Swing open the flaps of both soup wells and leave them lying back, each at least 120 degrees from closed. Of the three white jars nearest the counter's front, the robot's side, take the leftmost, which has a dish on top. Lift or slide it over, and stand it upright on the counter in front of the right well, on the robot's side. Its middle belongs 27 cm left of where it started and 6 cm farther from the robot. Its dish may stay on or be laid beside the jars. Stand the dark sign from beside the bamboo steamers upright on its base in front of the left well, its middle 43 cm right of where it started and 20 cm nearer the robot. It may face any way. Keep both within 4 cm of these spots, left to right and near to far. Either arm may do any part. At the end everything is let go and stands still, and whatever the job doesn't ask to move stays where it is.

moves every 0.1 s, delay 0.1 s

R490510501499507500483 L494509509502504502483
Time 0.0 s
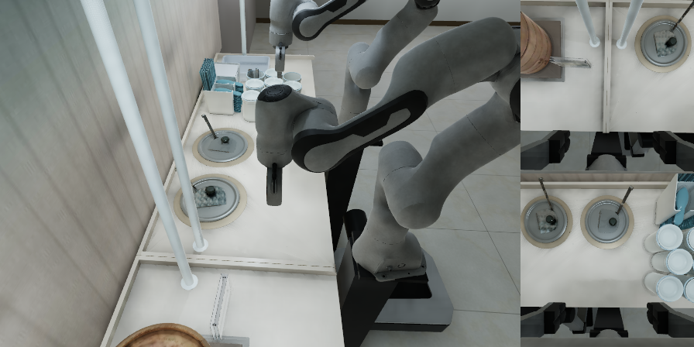C544 R523661558499600498507502600079e638576550 L512663395502600500507500600079e624573386

R481521502498513501484 L488518519503508503484
R474529503497518501500 L483527528505513504500
R470535503496520500508 L482536535506515504508
R470537503496520500500 L481540537507516503500
R470536502496519500500 L481541537507516503500
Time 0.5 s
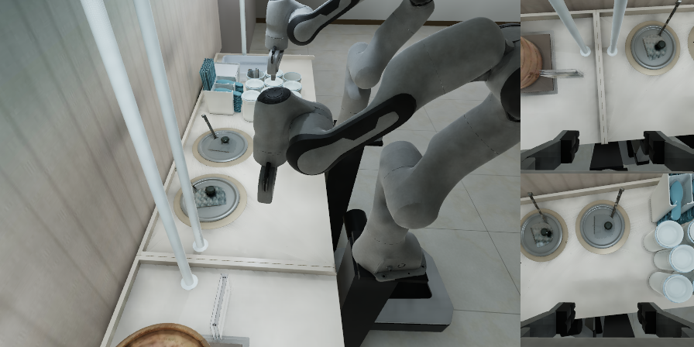C544 R517668559496600496525505597061e630573550 L506668403495600504520498598061e617571385

R469534502496519500500 L480541536508516503500
R468533502496519500500 L479540535508516504500
R467533502497520500500 L479540534507516504500
R467533502497520500500 L478540533507516504500
R467534502496520500500 L478539533507516504500
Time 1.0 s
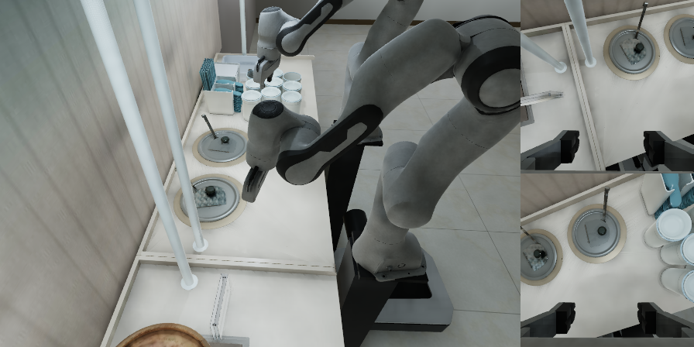C544 R507678560493600493546509588061e614570551 L500680416490599513539492592061e600568386

R468534502496519500500 L475539533507516504500
R468535502496519500500 L473539533506516504500
R468535502496519500500 L472539533505516504500
R468535502496520500500 L470540533504516504500
R469536502497520500500 L469540533503516504500
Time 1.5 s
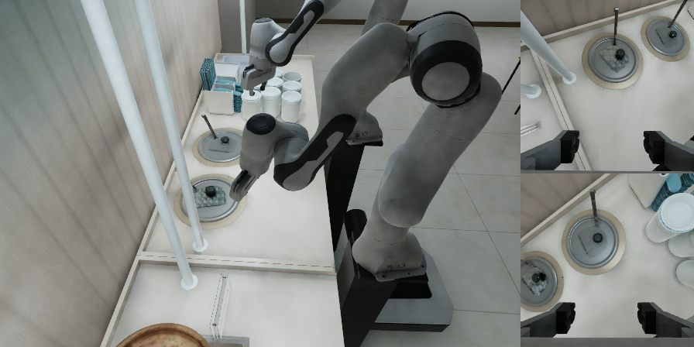C544 R498688561490599491564513575061e598570553 L493691429488596525557487581061e582568392

R469536502497520500500 L469540532502515504500
R469537502499519500500 L468541532500515503500
R469538502501519499500 L468541533499515503500
R470539502503519499500 L468541534498514502500
R470540502505519498500 L468542535498514502500
